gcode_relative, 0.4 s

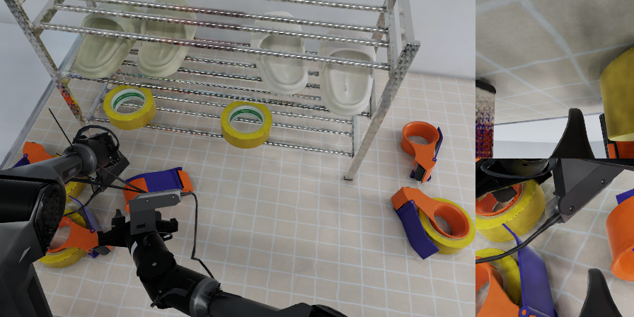R 279 270 87, 63 58 -52, 48 -82 -32, 40. L 398 482 40, 21 71 -67, -94 34 6, 59. Camera 13 2 768, 54 10 -84, 18 -98 0

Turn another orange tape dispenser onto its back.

T1 G91 G1 X0.4 Y0.0 Z0.7 A0.0 B0.0 C0.0 S38.9
T2 G91 G1 X-4.0 Y-14.2 Z36.1 A0.4 B-0.6 C0.2 S58.3
